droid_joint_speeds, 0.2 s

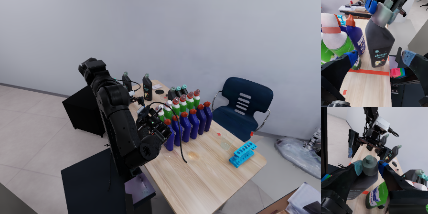R joints -4 61 -32 107 -12 31 52, 156 -41 259, -1 100 -9, 87 5 49, 31. L joints -23 -68 71 115 -30 -26 -11, 155 14 210, 7 -93 -35, -100 -8 0, 93. Camera -120 -639 784, 44 66 -60, 83 -55 0

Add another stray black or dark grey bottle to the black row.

[0.00, 0.00, 0.00, 0.00, 0.00, 0.00, 0.00, 1.00, 0.02, 0.15, 0.04, -0.03, 0.03, 0.09, 0.10, 0.00]
